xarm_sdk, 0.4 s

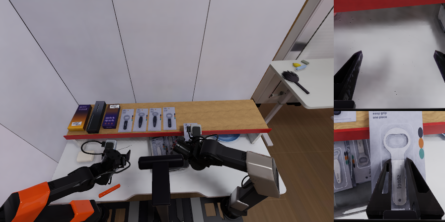R 238 -141 206, 77 -8 -63, -10 -99 0, 18. L 238 209 139, 81 -8 -58, -10 -100 0, 92. Camera -106 -14 840, 64 -2 -77, -5 -100 -1
right.set_servo_cartesian([237.9, -140.9, 206.3, 179.6, -50.7, -5.5])
right.set_gripper_position(163)
left.set_servo_cartesian([237.8, 209.3, 138.8, -179.9, -54.2, -5.8])
left.set_gripper_position(838)

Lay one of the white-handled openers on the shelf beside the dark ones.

right.set_servo_cartesian([305.1, -134.3, 212.3, 180.1, -49.1, -6.3])
right.set_gripper_position(0)
left.set_servo_cartesian([237.9, 209.1, 138.9, -179.9, -54.2, -5.8])
left.set_gripper_position(850)
